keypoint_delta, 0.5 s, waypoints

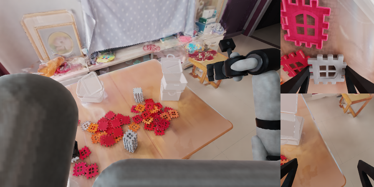R 340 362 477, 14 68 72, 98 -21 1, 89. L -314 664 235, 9 99 8, -94 11 -31, 52. Base. Camera 681, 0 72 69, 100 0 0

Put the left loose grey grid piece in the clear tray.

R500500500500500499500502498 L505454499506499500494501496 B500500501
